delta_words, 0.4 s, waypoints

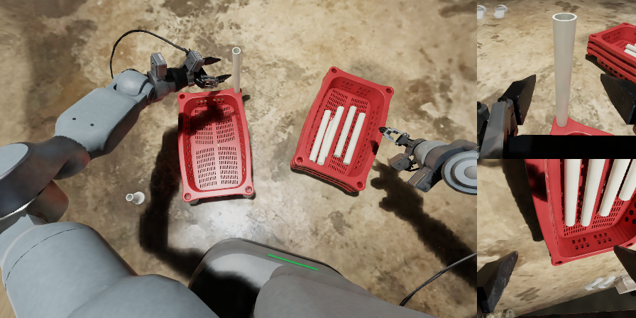R 527 680 242, 8 80 59, -90 -20 40, 100. L -50 610 454, 80 35 49, 53 0 -85, 69. Camera 903, 0 97 22, 100 0 0

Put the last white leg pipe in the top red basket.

R tipaway 0 open 1 L right 43 down 15 away 29 tipaway 1 tipright 1 open 1
